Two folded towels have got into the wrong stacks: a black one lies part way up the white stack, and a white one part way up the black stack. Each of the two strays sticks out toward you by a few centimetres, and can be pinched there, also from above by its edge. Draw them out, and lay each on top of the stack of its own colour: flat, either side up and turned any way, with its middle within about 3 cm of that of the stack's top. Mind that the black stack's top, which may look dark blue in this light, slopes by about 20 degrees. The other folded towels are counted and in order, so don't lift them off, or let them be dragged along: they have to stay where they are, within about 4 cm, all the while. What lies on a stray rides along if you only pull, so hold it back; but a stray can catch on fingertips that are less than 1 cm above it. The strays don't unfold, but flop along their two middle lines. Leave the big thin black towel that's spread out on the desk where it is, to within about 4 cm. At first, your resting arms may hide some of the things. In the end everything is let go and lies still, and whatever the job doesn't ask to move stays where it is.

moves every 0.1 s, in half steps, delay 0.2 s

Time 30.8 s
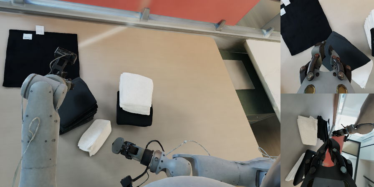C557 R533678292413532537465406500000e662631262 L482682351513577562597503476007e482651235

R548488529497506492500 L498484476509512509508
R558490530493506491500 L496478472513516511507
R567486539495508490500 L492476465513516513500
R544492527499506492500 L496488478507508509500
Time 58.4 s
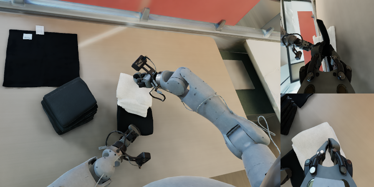C557 R555691371447578535555500583000e638626290 L563703314560527575486596477010e467649228

L499500488
L499500488
L499500488
L499500492
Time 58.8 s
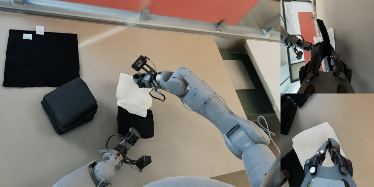C557 R555692371448578535555500584000e638626290 L564703311560527575486596477010e466649226

hold
hold
L496500504
L496500504
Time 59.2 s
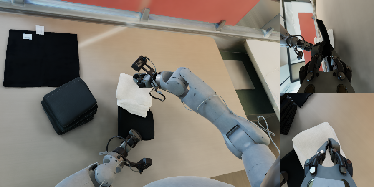C557 R555692371448578535555500584000e638626290 L564703309560527575486596477010e466649225

L496500504
L496500504
L496500502
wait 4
L500498498
L501498492
L501498480
L504500470
L507498458
L509496453
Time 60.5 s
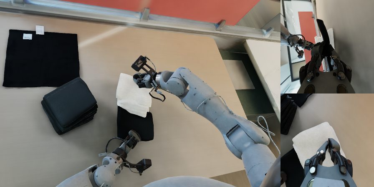C557 R556692371448578535555500584000e638626290 L563703307559526576486596478010e465649224

L508490448
L506484448
L501474456
L496466466e470486496
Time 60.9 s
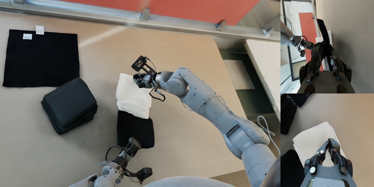C557 R556692371448578535555500584000e638626290 L563701299559527576485596477010e462649220

R500494500 L487454481500498500491e466482502
R500492500 L483448491
R500482502 L478440500500496498491
R500474504 L471440508500494498491
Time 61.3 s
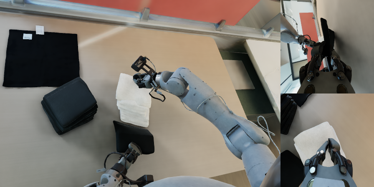C557 R555692371448578534555500584000e638626290 L561695293558528577485596476010e456646218

R498460506 L471440514502492498491
R495450508 L471444514502492498491
R485436509 L479452513500494498491
R477430508 L483462511
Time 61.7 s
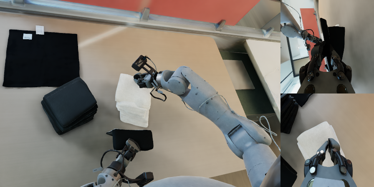C557 R556689370449579533555500584000e639625290 L555684294554528579486596476010e450642216

R475438510 L491474507502498498491
R479452509 L496484504
R482462505 L500490502
R482466505 L500492502
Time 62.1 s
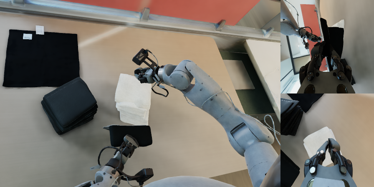C557 R553680370449579534555500583000e639622292 L551678296552527581487596476010e448640215

R483468507 L502492502
R486472505 L502492500
R488472505 L502494502
R488472505 L502496502
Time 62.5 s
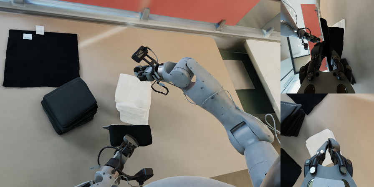C557 R551676370449579534555500583000e638621292 L551677296552527581487596476010e447640215

R486472505 L504496502
R488476505 L504496500
R490480503 L504498500
R492482503 L504498500
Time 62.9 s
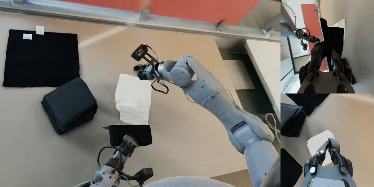C557 R550674370449579534555500583000e638621293 L551677296552527581487596476010e447639215

R492484505
R494484506
R494484506
R496488504
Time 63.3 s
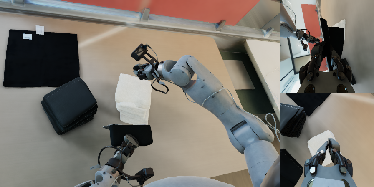C557 R550674370449579534555500584000e638621293 L551676296552527581488596476010e447640215

R496494502
R498496502
hold
hold
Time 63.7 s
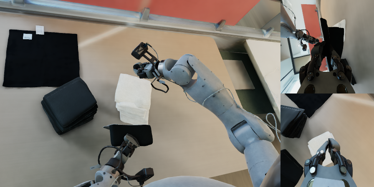C557 R549672371448578534555500584000e638620293 L551676296552527581488596476010e447640215

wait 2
R496500500 L494492502498496498491
R494500500 L488484503498494498491
R488498499 L476470506498492494491
R484496499 L465460510497488492491
